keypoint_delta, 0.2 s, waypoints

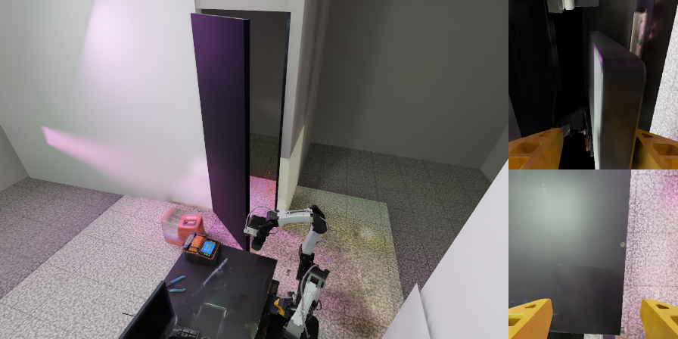R 9 1223 966, -34 93 9, 26 0 96, 57. L 129 1483 737, -93 18 33, 17 98 -5, 44. Camera 1519, 0 58 81, 100 0 0

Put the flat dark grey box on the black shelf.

R500500500498500496501500504 L504505496507520493497513498
